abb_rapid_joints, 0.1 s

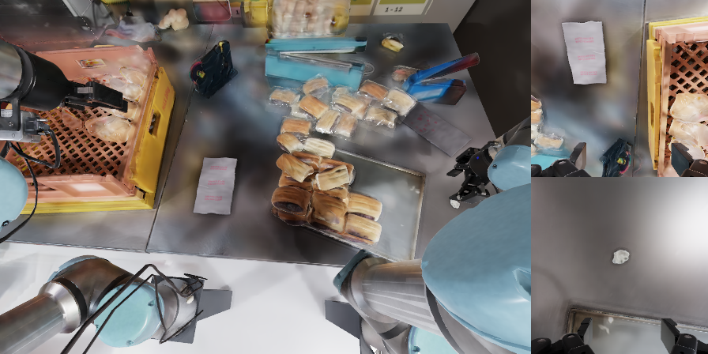R joints 46 -94 126 -122 -90 -124, 385 -488 118, -1 1 -100, -99 16 1, 73. L joints 73 -126 112 -103 -82 -15, 374 368 418, 47 0 -88, 0 100 0, 87. Camera 72 -3 757, 43 8 -90, 9 -99 -5
T_ROB_R: MoveAbsJ [46.4,-93.7,125.7,-121.7,-89.8,-124.2], vmax, fine, tool0;
T_ROB_R: g_MoveTo 72.8;
T_ROB_L: MoveAbsJ [72.7,-126.2,112.2,-103.3,-81.9,-15.1], vmax, fine, tool0;
T_ROB_L: g_MoveTo 87.3;

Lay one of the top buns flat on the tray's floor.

T_ROB_R: MoveAbsJ [59.3,-101.6,124.9,-113.5,-90.1,-122.2], vmax, fine, tool0;
T_ROB_R: g_MoveTo 87.6;
